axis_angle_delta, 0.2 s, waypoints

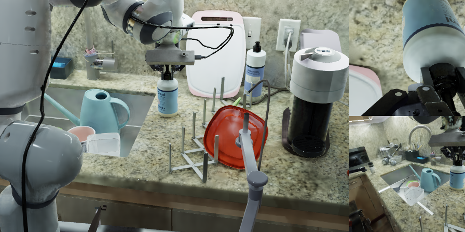R 653 -210 299, 34 3 -94, -9 100 0, 27. Camera -642 -347 965, 84 8 -53, 9 -100 0

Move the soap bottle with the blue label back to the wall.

position: 1.3 0.5 2.8; rotation: -0.46 -0.04 0.88 0.2; gripper: 0.0
